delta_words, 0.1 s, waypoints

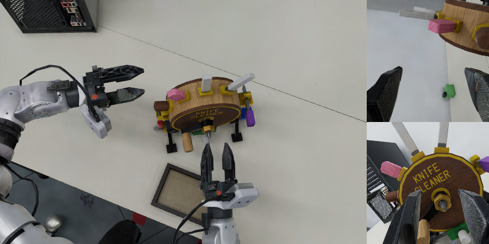R 66 780 194, -3 -20 98, 84 52 13, 37. L -85 711 306, 97 9 24, -5 99 -15, 66. Camera 942, 0 95 30, 100 0 0

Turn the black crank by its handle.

R left 38 down 36 near 38 tipnear 9 ccw 6 tipright 2 open 5 L left 21 down 24 near 6 tipnear 21 tipright 6 open 16
